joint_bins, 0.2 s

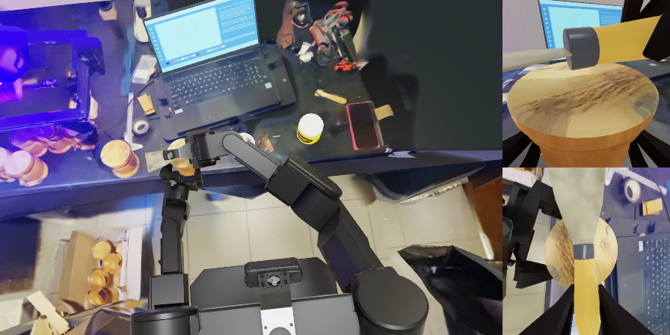R joints -50 -9 50 -63 -15 47 68, 483 168 141, 31 35 -89, 93 9 36, 24. L joints 2 -9 -2 80 7 -12 7, 487 208 57, 98 -21 -4, -21 -98 -1, 77. Camera 70 29 1252, 29 -2 -96, -10 -99 -1

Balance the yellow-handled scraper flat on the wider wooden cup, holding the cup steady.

128 128 128 128 128 128 128 44 128 128 128 128 128 128 128 180
